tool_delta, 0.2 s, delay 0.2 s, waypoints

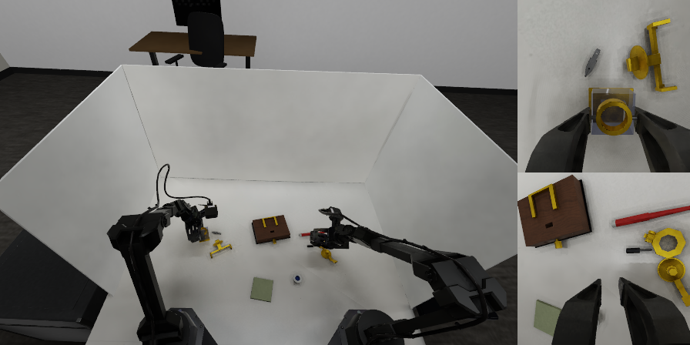R 247 822 427, -33 88 34, 94 35 0, 19. L -214 873 487, 25 97 6, 26 -1 -97, 44. Camera 943, 2 72 70, 100 -3 0

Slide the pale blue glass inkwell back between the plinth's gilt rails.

R500500500500499500499 L503495493502500500487
